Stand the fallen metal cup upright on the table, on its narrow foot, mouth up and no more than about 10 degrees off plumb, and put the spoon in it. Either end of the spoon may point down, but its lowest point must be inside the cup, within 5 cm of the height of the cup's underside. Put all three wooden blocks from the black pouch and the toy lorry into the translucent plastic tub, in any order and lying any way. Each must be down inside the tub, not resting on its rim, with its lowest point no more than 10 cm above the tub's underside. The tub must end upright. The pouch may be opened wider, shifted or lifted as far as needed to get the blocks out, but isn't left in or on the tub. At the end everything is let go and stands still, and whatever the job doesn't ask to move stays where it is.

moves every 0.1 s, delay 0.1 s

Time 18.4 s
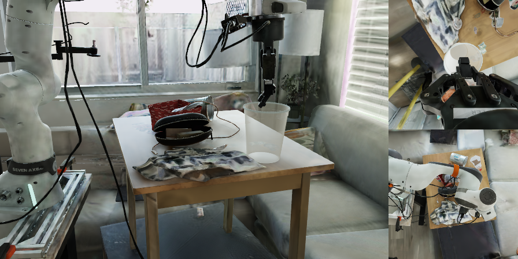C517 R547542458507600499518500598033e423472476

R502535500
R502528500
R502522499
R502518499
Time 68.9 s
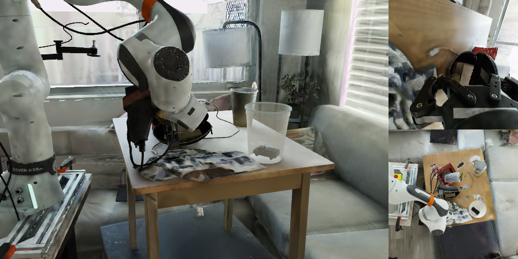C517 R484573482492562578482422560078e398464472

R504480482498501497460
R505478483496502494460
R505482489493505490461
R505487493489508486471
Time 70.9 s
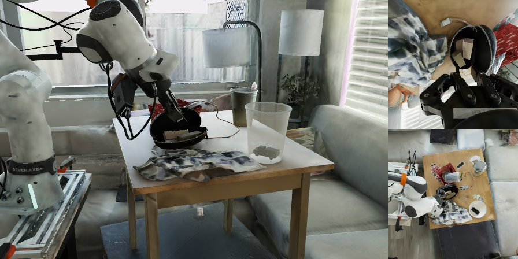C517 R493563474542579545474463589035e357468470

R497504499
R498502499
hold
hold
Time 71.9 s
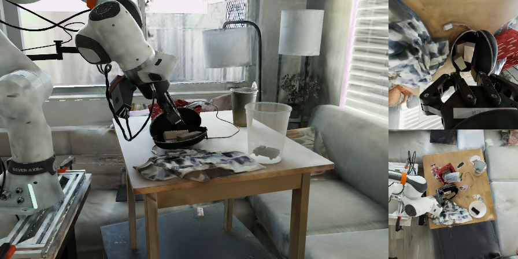C517 R492564474541581542469468590035e357468472

R506503503484481498500
R508503503483480498500
R510504502483479498500
R510506502482479498500
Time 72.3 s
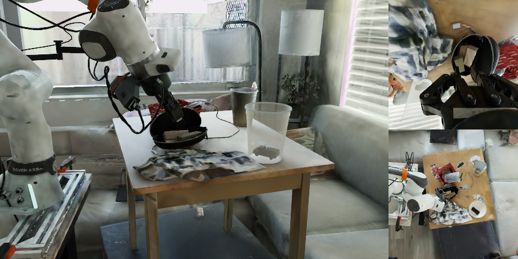C517 R491565475537586536454483587035e358468472

R511506501484481498500
R511506501486483499500
R511511501491488499500
R510514501495493500500
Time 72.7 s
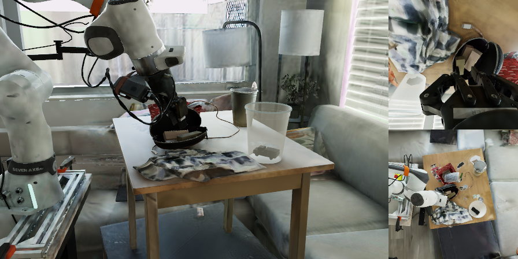C517 R492566476533590528437499578035e360467474

R510516502497496501500
R509516502
R508515503
R507514503
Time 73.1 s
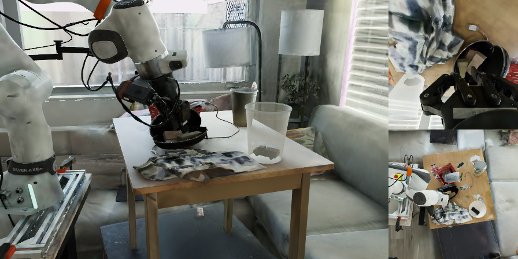C517 R493570476532591526436500577035e363466474

R506514503
R505513503
R505511503
R505508504
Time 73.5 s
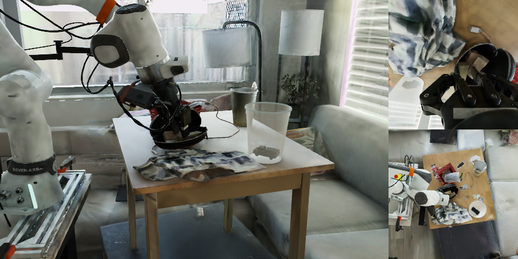C517 R493573475531592525435501576035e366465474

R506505504
R506504504
R506503504
R506503503
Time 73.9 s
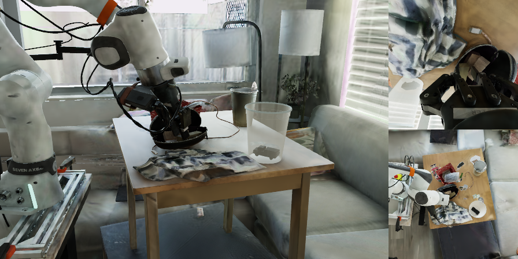C517 R493574476531592525435501576035e367465474

R505503503
R504501502
R504500501
R503499501
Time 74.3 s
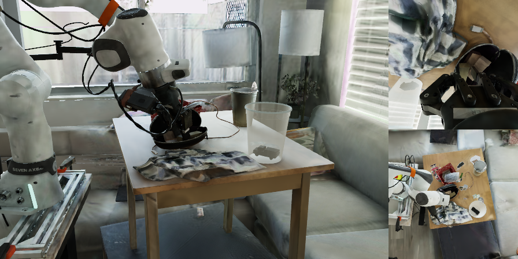C517 R494575476531591526435500576035e368465473

hold
hold
hold
hold
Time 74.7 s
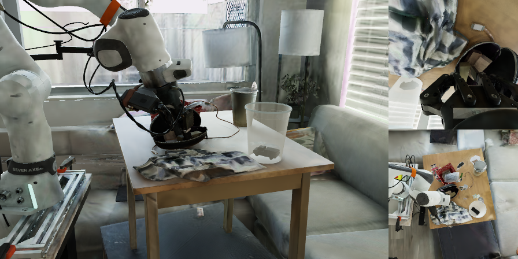C517 R495575476531591526435500576035e369465473

hold
hold
R499499500501500500466
R499499500501500500466
R498500500501500500469
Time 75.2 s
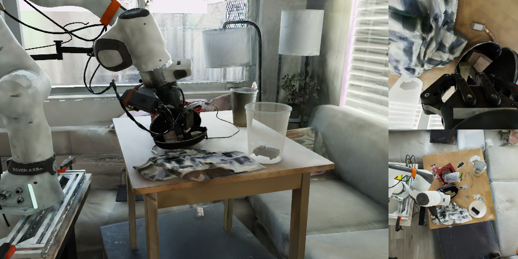C517 R495575476532591527435500576025e369464473

R498500500500500500476
R498500500500500500476
R498500500500500500476
R498500500
R498500500
R498500500
R498500500
R498489500
R498478500
R507464498499500501490
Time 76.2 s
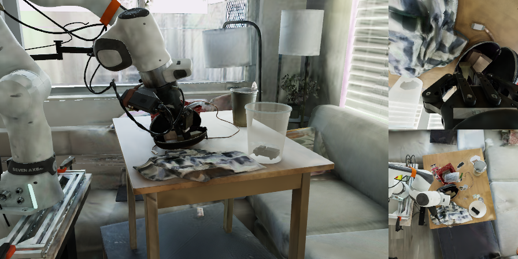C517 R495574477531591528435500576025e368465473

R515453494498501502490
R529447489495503505490
R540445486494505507490
R550447483492506509490
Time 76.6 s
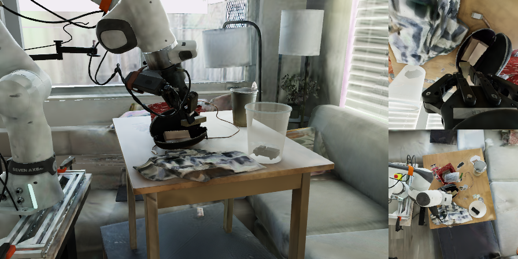C517 R500558476530591528434499575025e368465473

R556451481491506511490
R562457479490506513490
R565460477489507514490
R563468477488507515490
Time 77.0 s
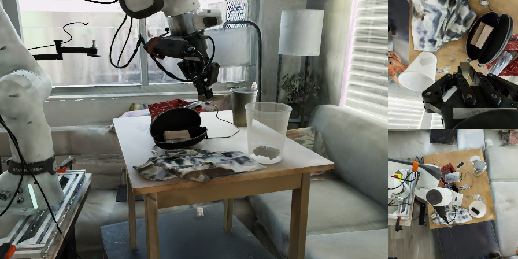C517 R513542472523595522436498577025e380463475

R560474477488507515490
R557479477488508515490
R555485476487508515490
R551490476487509515490
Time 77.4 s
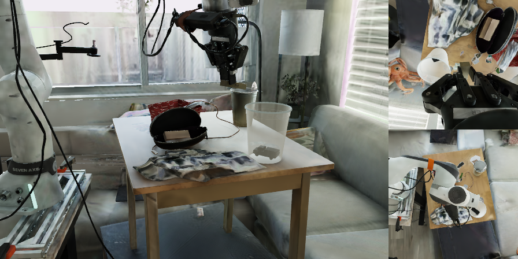C517 R527534467511599512439497579024e399464478

R546494477488508514490
R537497482490507511490
R532500483490507510490
R527501483490507509490
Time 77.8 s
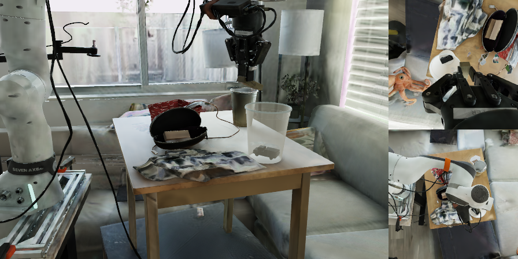C517 R535533463500600504443496582024e416469480

R525501484491507509490
R523501485492507508490
R522502486492506506490
R519502488493506504490
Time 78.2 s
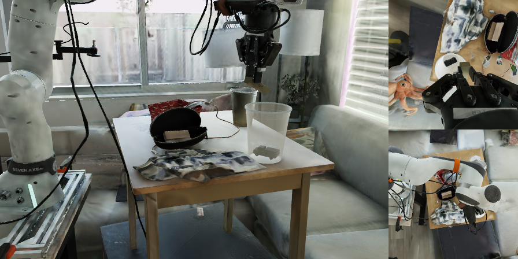C517 R539534460492600499445496583024e426474481

R517502488493506504490
R515501488493506505490
R515501488493506506490
R515501489494505504490
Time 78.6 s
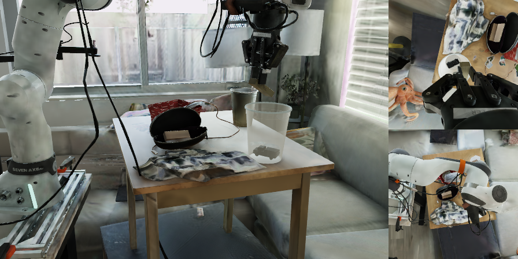C517 R541534459486599496447496585024e432478481

R514501491494505502490
R512501492495504501490
R509500493496504500490
R508499493496504500490
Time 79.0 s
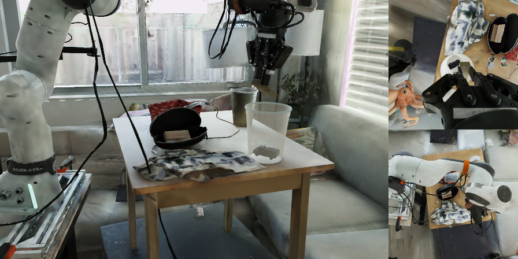C517 R542535458484599494447497585024e436481481

R507499493496504500490
R506500495497504500490
R505502498
R503502500
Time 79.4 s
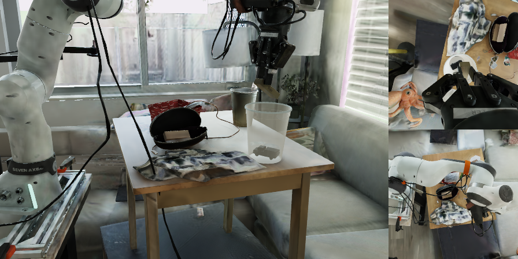C517 R544534456484598491450500587024e438482481

hold
hold
R499498501
hold
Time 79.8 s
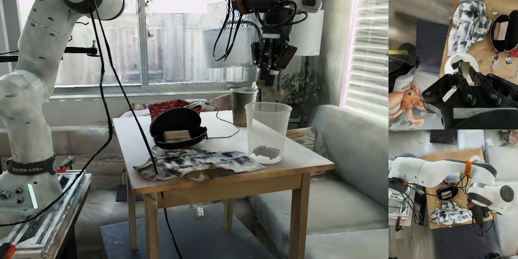C517 R544535456484598491451500587024e439483481

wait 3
R499513500
R499525500
R500539500
R501546499
